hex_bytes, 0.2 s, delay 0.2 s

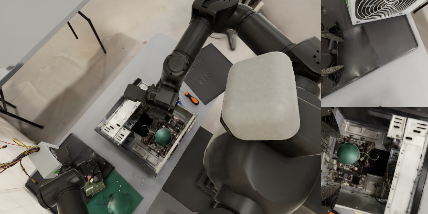R -12 731 220, -8 100 3, 35 0 94, 92. L -390 965 45, -15 95 28, 88 0 48, 51. Camera 985, 0 93 35, 100 0 0

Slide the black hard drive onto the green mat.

8008008008008008000007797F77DE80080080076C
